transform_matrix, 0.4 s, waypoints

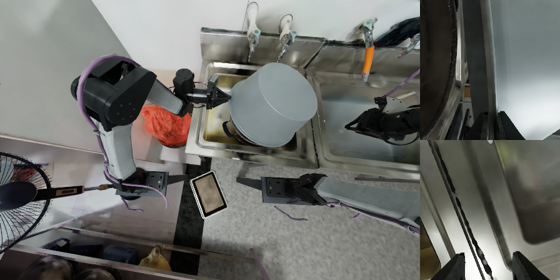R 226 -498 139, 22 -9 -97, -38 -93 0, 31. L 350 -40 112, -2 -100 -5, 8 -5 100, 4. Camera 43 17 542, 27 2 -96, 5 -100 -1
right matrix: 0.899 -0.377 0.225 0.226 -0.366 -0.926 -0.090 -0.498 0.242 -0.002 -0.970 0.139; gripper: 0.031
left matrix: 0.997 0.077 -0.019 0.350 -0.016 -0.049 -0.999 -0.040 -0.078 0.996 -0.048 0.112; gripper: 0.004

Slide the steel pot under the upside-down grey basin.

right matrix: 0.897 -0.380 0.226 0.226 -0.367 -0.925 -0.098 -0.498 0.247 0.005 -0.969 0.139
left matrix: 0.999 0.047 0.013 0.357 0.014 -0.022 -1.000 -0.048 -0.047 0.999 -0.023 0.116; gripper: 0.000
